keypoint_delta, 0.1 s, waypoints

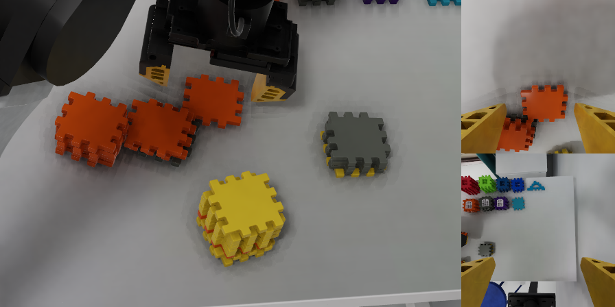R 481 419 602, -8 89 45, 99 2 15, 94. L 118 695 569, 0 100 5, 100 0 -8, 74. Camera 721, 16 81 57, 98 -19 0

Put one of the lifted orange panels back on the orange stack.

R500500500500500500500500500 L503514494495501485505501487
